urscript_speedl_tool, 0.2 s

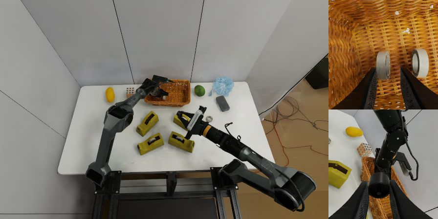R 72 701 391, -72 20 66, 40 -66 63, 23. L -60 900 661, 11 91 41, 97 0 -25, 27. Camera 974, -1 86 52, 100 2 0

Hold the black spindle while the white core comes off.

speedl(in_tool([-0.001, -0.002, -0.002, 0.00, 0.00, 0.00]), a=5) # right
rq_move(255) # right
speedl(in_tool([-0.002, -0.003, 0.000, 0.04, 0.01, 0.01]), a=5) # left
rq_move(183) # left
